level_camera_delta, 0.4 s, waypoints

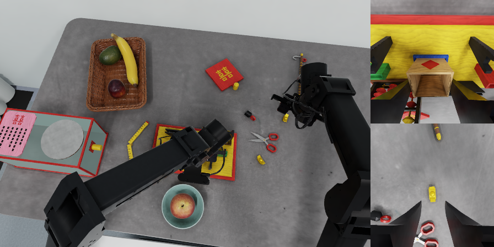R 348 699 322, 12 97 22, 87 0 -50, 35. L 33 712 215, 3 94 34, -99 -1 12, 55. Camera 765, 0 92 38, 100 0 0

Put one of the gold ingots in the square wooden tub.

R503529507500491499499 L499500500500500500515
